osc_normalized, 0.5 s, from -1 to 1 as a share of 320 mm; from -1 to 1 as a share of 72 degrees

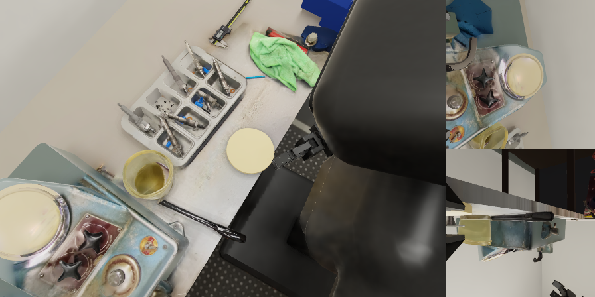R 105 -80 30, 57 82 0, 0 0 100, 28. L 256 432 316, 77 -31 -56, -38 -93 -1, 107. Camera 164 143 726, 13 -26 -96, -88 -47 0

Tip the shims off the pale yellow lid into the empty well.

[0.017, -0.001, 0.001, 0.000, 0.000, 0.000, 0.45, 0.000, 0.000, 0.000, 0.000, 0.000, 0.000, -1.00]
